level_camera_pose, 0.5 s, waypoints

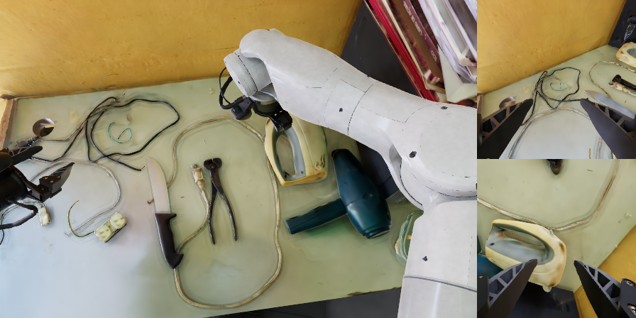R 88 668 412, 19 97 17, -50 -6 86, 65. L -405 649 285, 36 55 75, 89 3 -46, 82. Camera 799, 0 91 40, 100 0 0
R522667353519597517450494586065 L399662321536555575589503454082

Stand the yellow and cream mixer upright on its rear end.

R526688356519596518449494586066
